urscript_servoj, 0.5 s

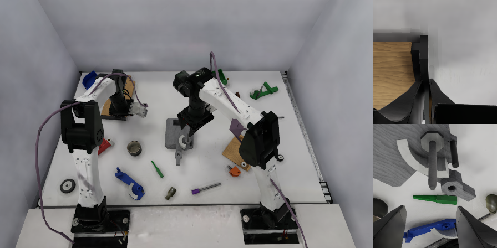R joints 39 126 124 -89 -1 92, 303 -12 144, -2 0 -100, -80 -60 1, 44. L joints -5 130 105 -64 0 91, 445 304 30, 3 -1 -100, -99 10 -3, 6. Camera -109 9 852, 53 -2 -85, -2 -100 1
servoj([0.6787, 2.1910, 2.1560, -1.5471, -0.0169, 1.6007]) # right
rq_move(133) # right
servoj([-0.0905, 2.2738, 1.8393, -1.1162, 0.0055, 1.5922]) # left
rq_move(239) # left

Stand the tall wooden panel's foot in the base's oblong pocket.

servoj([-0.0880, 2.2320, 2.0088, -1.3009, 0.0231, 1.6066]) # left
rq_move(255) # left
